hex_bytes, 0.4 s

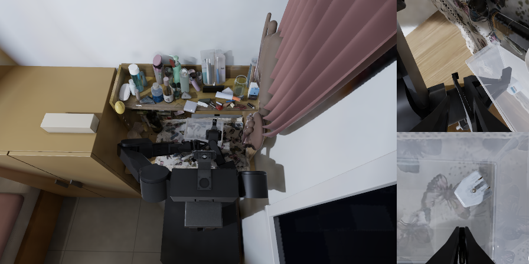R 116 1259 624, 9 91 41, 99 -5 -11, 7. L 58 1200 534, 96 15 22, -24 81 53, 28. Camera 1303, 1 89 46, 100 -1 0

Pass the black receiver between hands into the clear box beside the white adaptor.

7CF7F98757FD7D880DFFF800800800800800800B6B
